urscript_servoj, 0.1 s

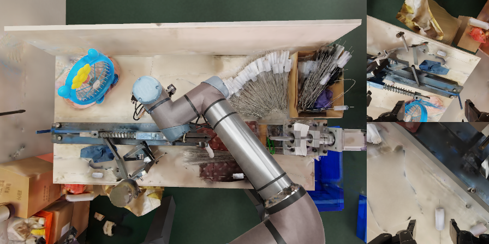R joints 104 -55 77 -112 -90 -7, 656 -3 104, 0 0 -100, -37 93 0, 52. L joints 72 -126 112 -102 -82 -16, 372 356 416, 45 -1 -89, 0 100 -1, 87. Camera 533 -90 965, 1 4 -100, -34 -94 -5
servoj([1.8192, -0.9519, 1.3391, -1.9526, -1.5688, -0.1184]) # right
rq_move(104) # right
servoj([1.2498, -2.1934, 1.9600, -1.7726, -1.4393, -0.2856]) # left
rq_move(1) # left

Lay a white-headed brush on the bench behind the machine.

servoj([1.8490, -0.8218, 1.2719, -1.9747, -1.5745, -0.1164]) # right
rq_move(103) # right
